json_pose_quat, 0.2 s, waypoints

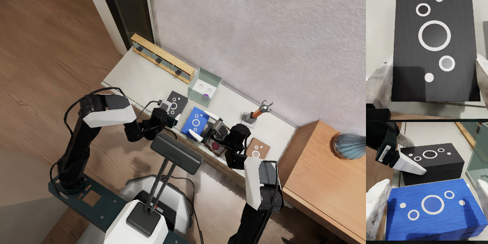R 415 11 98, 15 98 -14, 99 -15 0, 101. L 405 153 44, 76 2 -64, 3 -100 1, 86. Camera 203 -33 888, 22 13 -97, 50 -87 0
{"right": {"position": [0.415, 0.011, 0.098], "rotation": [0.428, -0.574, -0.490, -0.497], "gripper": 0.101}, "left": {"position": [0.405, 0.153, 0.044], "rotation": [0.001, -0.907, -0.018, -0.422], "gripper": 0.086}}

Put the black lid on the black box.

{"right": {"position": [0.415, 0.000, 0.096], "rotation": [0.415, -0.595, -0.475, -0.498]}, "left": {"position": [0.404, 0.153, 0.044], "rotation": [0.004, -0.910, -0.016, -0.415], "gripper": 0.101}}
